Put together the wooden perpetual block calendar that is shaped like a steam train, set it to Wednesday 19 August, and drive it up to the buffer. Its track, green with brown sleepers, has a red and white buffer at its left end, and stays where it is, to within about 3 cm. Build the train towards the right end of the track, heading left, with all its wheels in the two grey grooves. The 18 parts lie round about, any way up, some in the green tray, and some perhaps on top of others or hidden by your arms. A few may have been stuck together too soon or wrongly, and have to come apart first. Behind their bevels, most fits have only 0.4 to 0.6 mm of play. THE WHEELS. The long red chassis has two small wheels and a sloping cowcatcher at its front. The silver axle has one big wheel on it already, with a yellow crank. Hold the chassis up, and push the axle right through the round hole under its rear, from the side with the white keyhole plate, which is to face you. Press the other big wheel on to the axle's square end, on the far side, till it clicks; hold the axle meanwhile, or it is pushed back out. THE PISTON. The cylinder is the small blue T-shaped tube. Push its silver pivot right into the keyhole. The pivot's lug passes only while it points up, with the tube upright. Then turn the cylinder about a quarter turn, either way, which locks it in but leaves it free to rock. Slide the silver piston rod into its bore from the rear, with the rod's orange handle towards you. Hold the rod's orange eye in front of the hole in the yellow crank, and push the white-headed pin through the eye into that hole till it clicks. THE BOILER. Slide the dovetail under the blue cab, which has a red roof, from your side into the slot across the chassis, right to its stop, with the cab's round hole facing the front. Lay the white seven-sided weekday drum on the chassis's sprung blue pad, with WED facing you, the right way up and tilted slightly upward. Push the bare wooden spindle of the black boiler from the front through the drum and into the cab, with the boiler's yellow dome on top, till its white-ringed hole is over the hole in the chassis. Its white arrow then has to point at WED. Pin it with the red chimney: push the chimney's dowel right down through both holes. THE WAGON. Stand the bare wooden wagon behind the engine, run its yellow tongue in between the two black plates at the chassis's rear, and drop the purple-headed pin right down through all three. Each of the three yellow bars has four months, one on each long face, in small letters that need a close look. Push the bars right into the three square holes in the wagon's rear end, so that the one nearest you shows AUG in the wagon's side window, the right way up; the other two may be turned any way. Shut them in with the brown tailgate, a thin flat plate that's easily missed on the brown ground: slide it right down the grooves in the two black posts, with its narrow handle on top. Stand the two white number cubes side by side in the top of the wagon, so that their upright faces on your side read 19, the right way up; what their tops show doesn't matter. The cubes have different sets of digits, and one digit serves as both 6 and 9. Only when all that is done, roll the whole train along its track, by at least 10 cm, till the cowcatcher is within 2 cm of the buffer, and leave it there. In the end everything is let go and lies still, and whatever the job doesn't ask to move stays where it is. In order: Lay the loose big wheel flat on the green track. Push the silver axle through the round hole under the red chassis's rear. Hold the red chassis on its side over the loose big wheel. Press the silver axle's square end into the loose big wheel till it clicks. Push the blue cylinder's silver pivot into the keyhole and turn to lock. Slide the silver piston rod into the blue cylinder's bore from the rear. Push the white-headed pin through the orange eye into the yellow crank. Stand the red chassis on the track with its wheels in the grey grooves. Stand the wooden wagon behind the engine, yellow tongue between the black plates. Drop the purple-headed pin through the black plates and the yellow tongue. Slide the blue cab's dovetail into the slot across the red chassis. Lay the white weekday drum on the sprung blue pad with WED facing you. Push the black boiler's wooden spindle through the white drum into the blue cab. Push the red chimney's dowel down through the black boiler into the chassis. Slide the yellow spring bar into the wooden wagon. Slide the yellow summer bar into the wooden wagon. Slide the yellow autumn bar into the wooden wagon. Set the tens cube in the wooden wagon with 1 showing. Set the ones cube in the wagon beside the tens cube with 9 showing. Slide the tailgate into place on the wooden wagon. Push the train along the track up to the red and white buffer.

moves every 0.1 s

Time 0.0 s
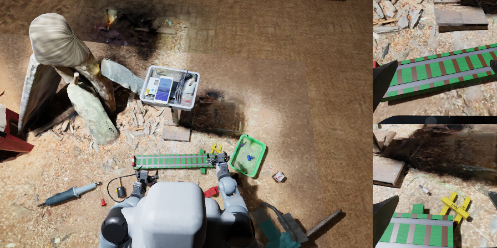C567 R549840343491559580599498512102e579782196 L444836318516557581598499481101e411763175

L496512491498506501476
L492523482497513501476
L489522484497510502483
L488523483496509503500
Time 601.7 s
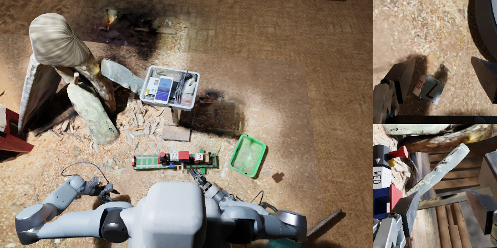C567 R506821313431499573512401510057e620760233 L397858273561578483533456417065e355725236

L497508492493489511500
L498508491493489511500
L499508492493489510500
L499508492493489510500
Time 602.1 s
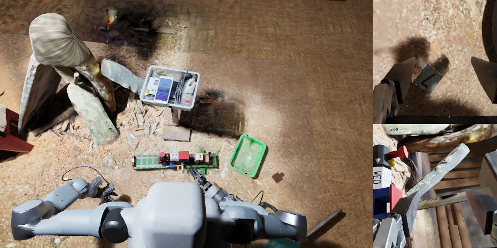C567 R506821313431499573512401510057e620760233 L395862272550585486554456428065e354719239

L498508493494489511500
L498508493494489511500
L499508492494489511500
L500508493494489511500
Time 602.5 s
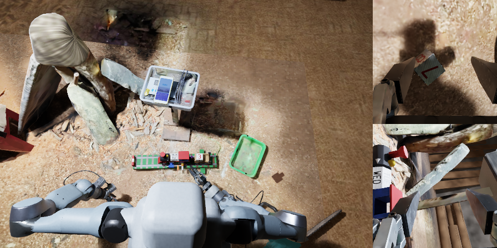C567 R506821313431499573512401510057e620760233 L393866271537592486573463443065e354716241

L500508493494489510500
L500508495494488510500
L499508497495488511500
L500508499495489511500
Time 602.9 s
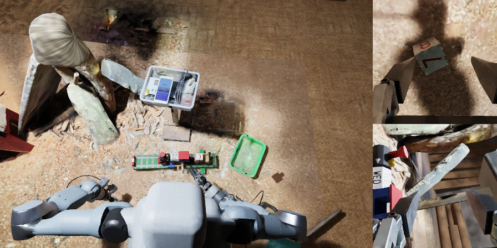C567 R506821313431499573512401510057e620760233 L390870268523596483587472459065e354719239

L501509498494489511500
L501510501495488512500
L501509502496489511500e500509518
L499508498495492509500
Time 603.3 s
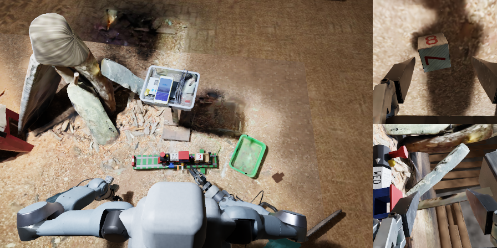C567 R506821313431499573512401510057e620760233 L390874268510597479596485476065e355726239

L498507497496493508500
L497507498496493508500
L498507498496493507500
L498507499496494508500
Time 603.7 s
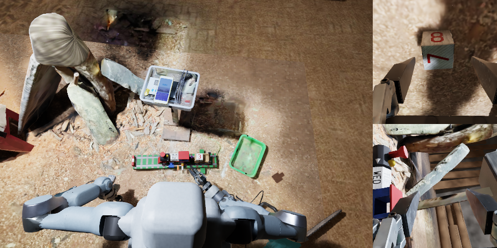C567 R506821313431499573512401510057e620760233 L388876267501597474599496488065e356729245

L497505499497496506500
L501503499
L499501499
hold
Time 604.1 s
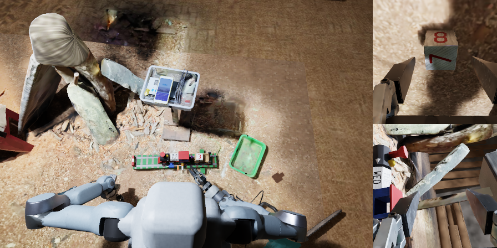C567 R506821313431499573512401510057e620760233 L388877267498596472599499490065e356731247

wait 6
L499509496
L498516493
L498517490500500499500
L497514491
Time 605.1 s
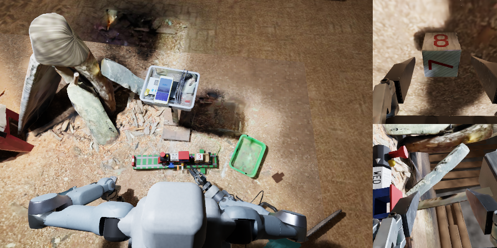C567 R506821313431499573512401510057e620760233 L387883265499596473599498490065e357734248

L498512493
L500510495
L500508496e501503508
L499507496e501501509
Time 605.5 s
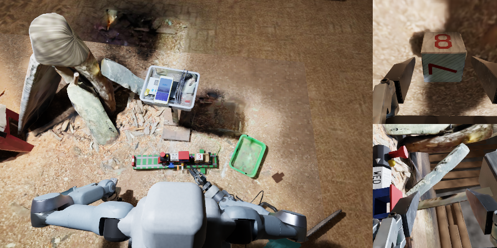C567 R506821313431499573512401510057e620760233 L387886263499596473599498490065e358736249

L499507498
L500507498
L500505498
L500503499
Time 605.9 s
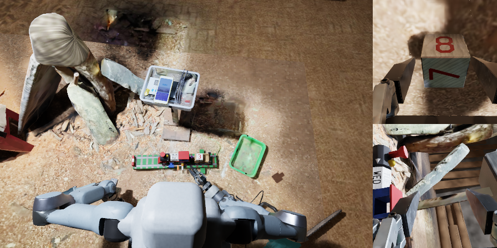C567 R506821313431499573512401510057e620760233 L387889263499596473599498490065e358737250

hold
L501500499500500500460
L500500499500500500460
L500500499500500500460
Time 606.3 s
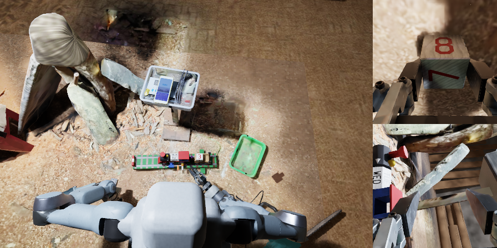C567 R506821313431499573512401510057e620760233 L387889263499596473599498490045e358737250

L501500498500500500460
L501500498500500500460
L501500499500500499460
hold
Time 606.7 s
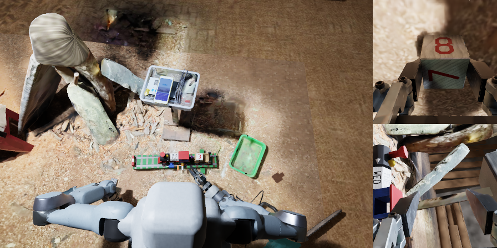C567 R506821313431499573512401510057e620760233 L387889263499596473599498490045e358737250

hold
hold
hold
hold
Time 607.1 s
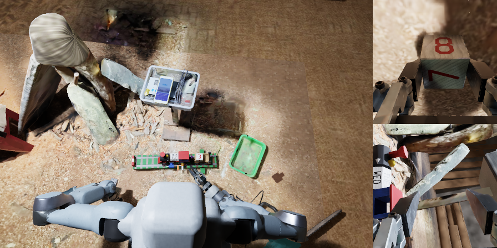C567 R506821313431499573512401510057e620760233 L387889263500596473599498490045e358737250

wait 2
R501500502503493499506 L501488499
R503500505506486498506 L502475500500501500490
R508502511509485496500 L507478505502504498490
R508503511509485496500 L514487511504505496490
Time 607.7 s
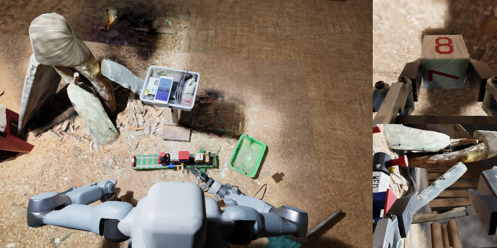C567 R506820314419495558508400504062e621758238 L388882263500597474599497487045e356731249

R506503509508484497500 L517491511504504495490
R507503510509484497500 L515491511504504495490
R507503511509484497500 L515491512504505495490
R506503511508484497500 L517491512505506495490
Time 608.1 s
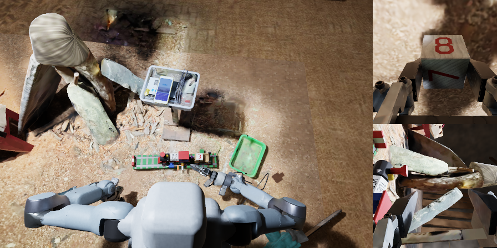C567 R508821316407493536505400493062e620759246 L394879266505598479597491479045e356729248

R506503511508485497500 L522489515506508493490
R506503511509485497500 L526486516506509491490
R506503510508485497500 L528484518507510490490
R506502511507486497500 L530483519508510490490
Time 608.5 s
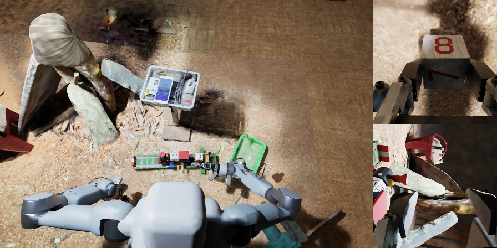C567 R510821319401493513504402483062e617761255 L404874272515598486592481465045e355725248

R505502508505491498500 L523487515506507493490
R503501506503497499500 L523487515507508493490
R501502500 L527485519508510491490
L524487515506508492490
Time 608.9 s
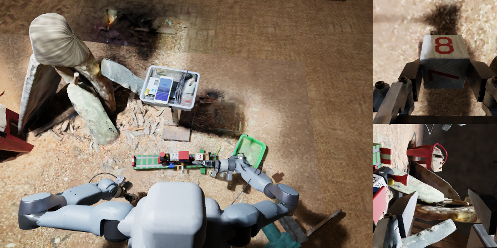C567 R511821321400494507504402480062e616761259 L414869276525597492584475452045e355723247

L523486516506508493490
L526484518508510491490
L524486517507508492490
L522487516506507493490
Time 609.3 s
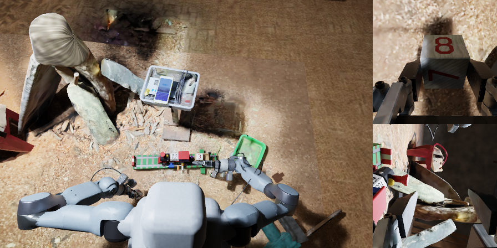C567 R511822320400494507504402480062e616761259 L424864281534594496574470440045e355722247

L527484519508509491490
L523486517507508493490
L523487516506508493490
L528484519507510491490
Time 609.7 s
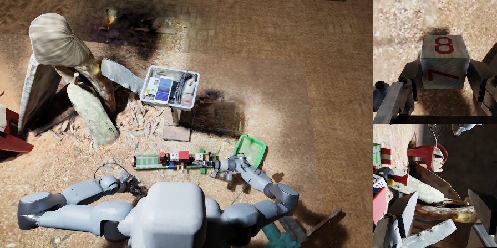C567 R511822320400494507504402480062e616761259 L432859285543590499565469430045e355722247

Re501496504 L524486518507508492490
Re501496505 L522487517507508492490
L527485517508510491490
L522487518507507493490
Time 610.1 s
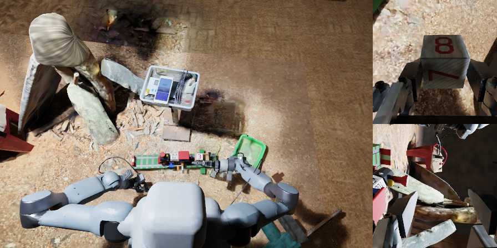C567 R510822320400494507504402479062e616760261 L444852291555584501549469419045e355725249

L522487518506507493490
L526485519507510491490
L522487518507508492490
L521487518507507493490
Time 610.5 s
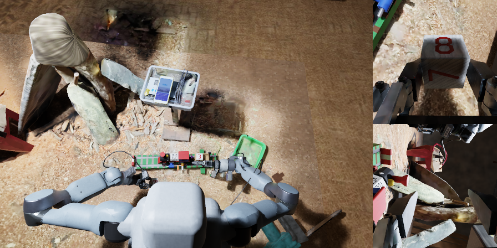C567 R510822320400494507504402480062e616760260 L453847296564577500535471411045e356728251

L525485518508509491490
L523486518507508492490
L520487518507508493490
L525484520508510492490
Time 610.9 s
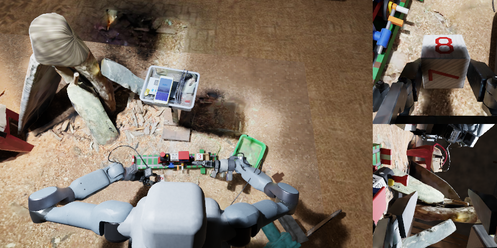C567 R510822320400494507504402480062e616760260 L462842300573569497519476405045e357733254

L522487518506507493490
L522487518507507493490
L525485518508510491490
L522486518507508492490
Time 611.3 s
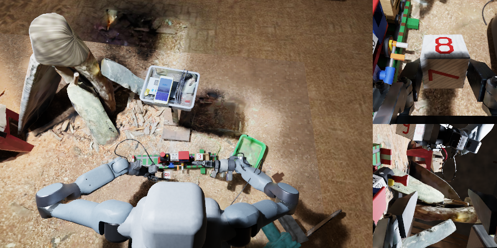C567 R510822320400494507504402480062e616760260 L472836305580560493505483402045e360739258

L520487519507507493490
L525485519507509491490
L523486518506507492490
L520487519507507493490
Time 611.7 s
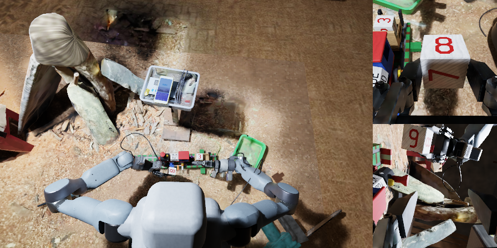C567 R510822320400494507504402480062e616760261 L481831310585552488492491401045e364746263

Re501496504 L524485519508510492490
Re501496504 L522486518507508493490
L520487519507507493490
L521487517507507492490
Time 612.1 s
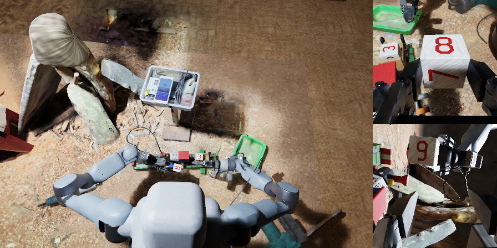C567 R510822320400494507504402479062e616759262 L490826314588543481479502402045e369752270

L522486518506507493490
L511492512504504497490
L509493511504503497490e509510506
L510492510504503496490e510511506
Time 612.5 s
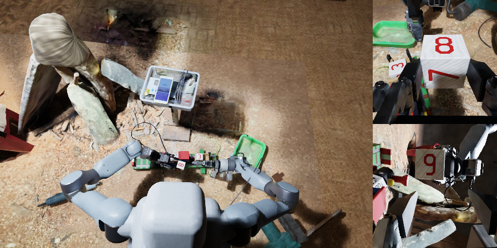C567 R510822320400494507504402480062e616759262 L495823317589540478472508404045e373756274

L512492510503503495490
L509494508502503497490
L507494508502502498490
L507493508503502497490
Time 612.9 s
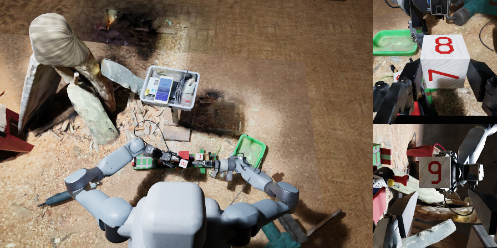C567 R510822320400494507504402480062e616759262 L499821319590536474468512406045e377759276

L507494507502502497490
L507494508502502498490
L506494508502501498490
L504495506
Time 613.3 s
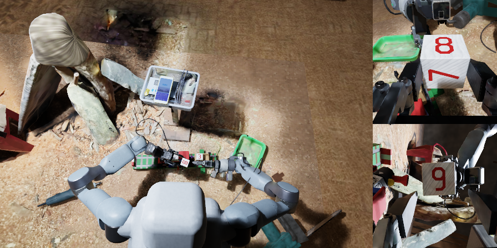C567 R510822320400494507504402480062e616759262 L501820321590534473466515407045e379760278

L502497504
L501497503
L501497503
L501497503
L501497503
L501497503
L501498503
L501498502
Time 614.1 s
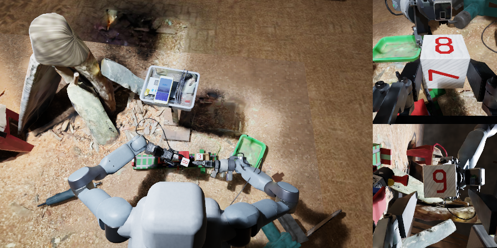C567 R510822320400494507504402480062e616760262 L501819321590534473466516407045e379760279

hold
hold
R491500500499499499500
R483500499499498499500
R480498498
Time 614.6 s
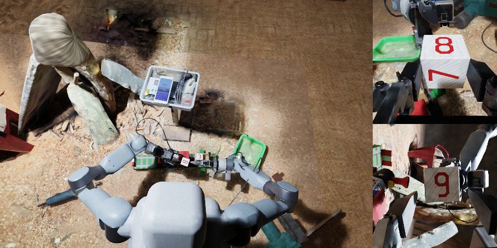C567 R507822321400496506503402480062e616760262 L501819321590534473466516407045e379760279

R484499498
R488500499499499500500
R489500499
R490499500
